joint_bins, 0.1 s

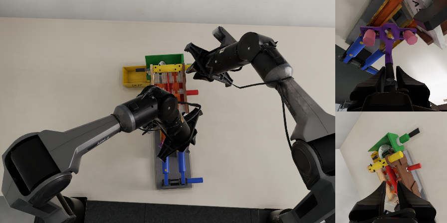R joints 21 106 -89 33 56 30, 388 -38 192, 19 54 -82, -34 -75 -57, 21. L joints -51 102 -73 -25 60 -90, 186 -30 138, -17 -35 -92, 81 -58 7, 21. Camera -3 12 840, 38 3 -93, 5 -100 -1

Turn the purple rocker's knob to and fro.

128 128 128 128 128 128 55 128 128 128 128 127 128 54
